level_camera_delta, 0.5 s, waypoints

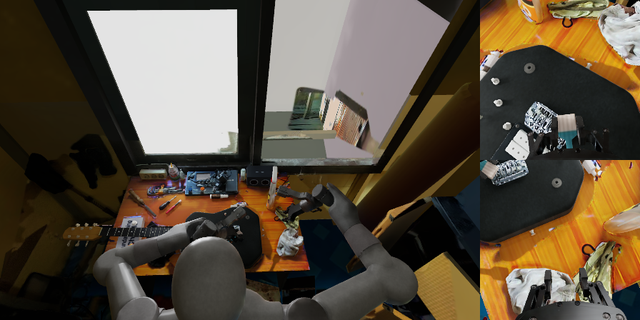R 217 1012 591, -48 87 16, 31 0 95, 36. L -9 1063 526, 51 77 39, 61 0 -79, 24. Camera 1165, 0 73 69, 100 0 0

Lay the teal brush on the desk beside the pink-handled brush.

R500500500500500500501 L317496602500484500476
